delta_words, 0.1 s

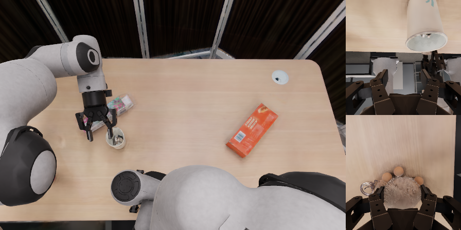R -110 869 40, -3 100 1, -12 0 -99, 57. L -241 754 219, 12 49 -87, 99 -2 13, 57. Camera 890, 1 93 37, 100 -2 0

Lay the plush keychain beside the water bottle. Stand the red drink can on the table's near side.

R down 1 tipaway 0 close 22 L left 59 up 5 near 39 tipaway 14 cw 5 open 28
